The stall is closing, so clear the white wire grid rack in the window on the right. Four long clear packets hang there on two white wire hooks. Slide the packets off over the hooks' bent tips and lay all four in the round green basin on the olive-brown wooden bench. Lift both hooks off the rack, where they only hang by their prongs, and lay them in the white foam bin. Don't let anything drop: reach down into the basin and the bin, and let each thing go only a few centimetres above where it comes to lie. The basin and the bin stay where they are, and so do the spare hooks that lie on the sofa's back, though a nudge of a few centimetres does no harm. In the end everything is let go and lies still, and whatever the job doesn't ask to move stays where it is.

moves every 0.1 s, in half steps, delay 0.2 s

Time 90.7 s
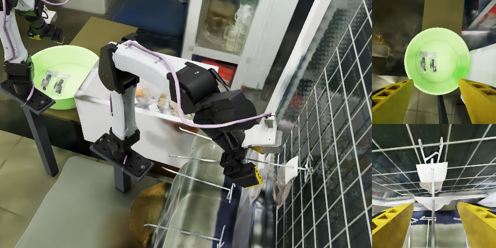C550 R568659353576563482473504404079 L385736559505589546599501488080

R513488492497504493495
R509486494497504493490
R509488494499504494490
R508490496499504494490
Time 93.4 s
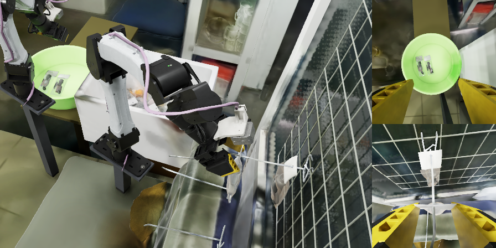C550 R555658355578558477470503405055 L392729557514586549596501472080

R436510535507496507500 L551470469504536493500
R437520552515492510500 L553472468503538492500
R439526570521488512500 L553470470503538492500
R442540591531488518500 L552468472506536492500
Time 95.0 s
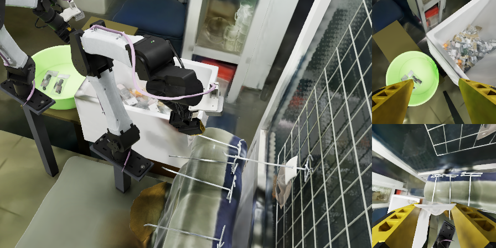C550 R537670396565574517487532406055 L417715539546581536563499422080

R451548599533496541500 L549466465505526489500
R449548596527496542500 L549468463505526489500
R446550592523498544500 L549468463505526489500
R444548588521500545500 L547468462505524489500
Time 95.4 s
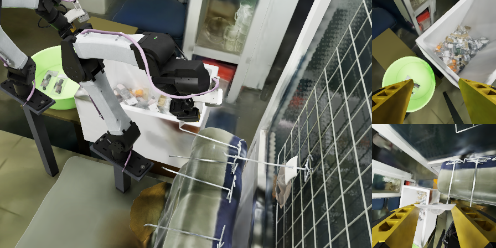C550 R534676414552578533491544410055 L424712533552580530552498415080

R442546584515502546500 L546468463505524489500
R443546579512502547500 L547468462503524488500
R445544576509504544500 L547468462503522488500
R448546571505506544500 L547470462503522488500
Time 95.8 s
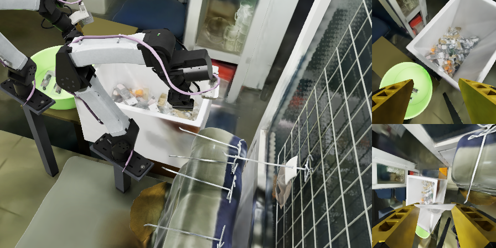C550 R528681430537583542490549413055 L430710527557578525542499409080

R449544569501506542500 L545468460503520488500
R449544567497506541500 L545470460502520487500
R451546563494506542500 L545470460502518487500
R449548562490506541500 L545470460502518487500
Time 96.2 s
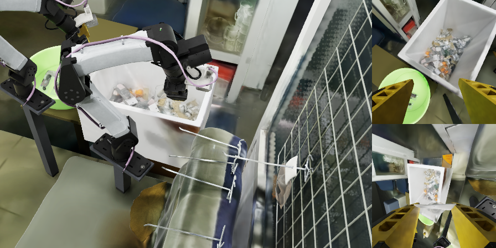C550 R521686444521586546488549414055 L435708521561577520532499405080

R449548560488506540500 L545470460502518487500
R447546558485506538500 L544470462502516487500
R447544554483506537500 L545468465503516485500
R446544553480504534500 L546466466503516485500
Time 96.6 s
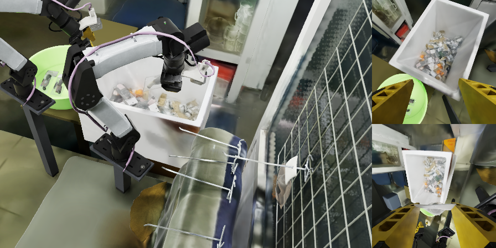C550 R514691457506589544484545412055 L441707514564576513522498403080

R447542551476504532500 L545466468503516485500
R445540550476502529500 L548466467503516485500
R447534551476502525500 L548466467504516486500
R448530550474502521500 L548466467504516486500
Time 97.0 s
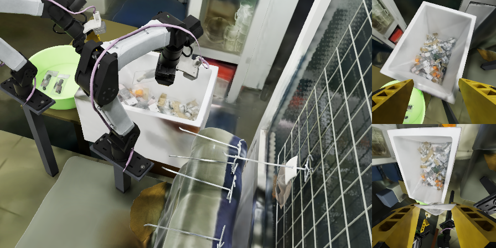C550 R506698469491592537482535408055 L446706508566574507513497401080

R446528548472502520500 L547468469504516486500
R446530546469502518500 L548470472503514488500
R446530541467500517500 L547472473503514488500
R460520517472502513500 L535474483503508488500
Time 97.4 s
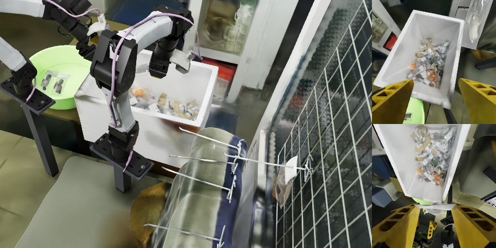C550 R498703481482594528483525405055 L451703501569572501503498400080

R464518507473502511500 L532476488503506488500
R466516501473502508500 L528476490502506489500
R465518503470500509500 L529478488502508489500
R466518494472498510500 L525478490504506491500
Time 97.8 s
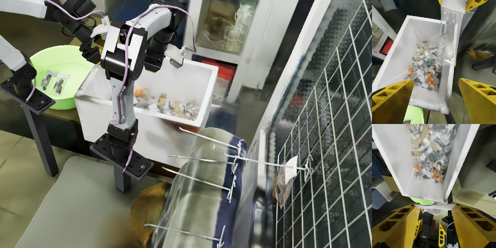C550 R493707490478595521483518403055 L455702497571571497498498400080

R471516483472500510500 L524478492504506491500
R475510476473500508500 L524476492504506491500
R475508476474500507500 L523476494502504489500
R475510476474500507500 L522478495501504491500
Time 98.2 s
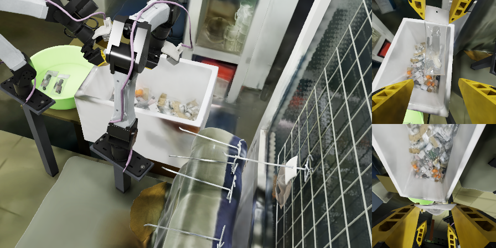C550 R490709495476596516484513402055 L457702495571570494494498400080

R477512473473500508500 L519480496501504491500
R479510474473500508500 L521480494503504492500
R479510474476498508500 L522480493503504492500
R479508470476498508500 L521478494501504491500
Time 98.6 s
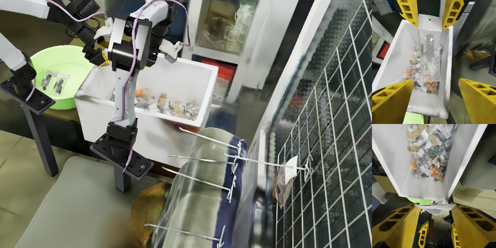C550 R488710497475596514485510402055 L458701494571570493493498400080

R481506463477498506500 L516480501501502491500
R485502461478500507500 L513480502501500491500
R486502460479500506500 L513482502501500491500
R486502460479500506500 L513482502503500492500
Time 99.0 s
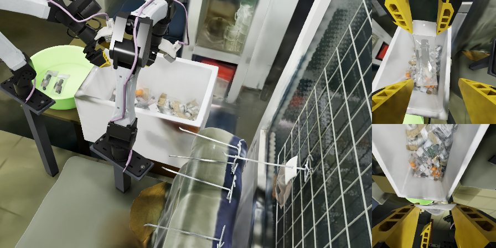C550 R487711499474596512485508401055 L459701493571570492491498400080

R486502460479500506500 L512482503503500492500
R487502462481500507500 L511484502503502492500
R489502469484500506500 L509486501502502494500
R492502476488500504500 L504492501
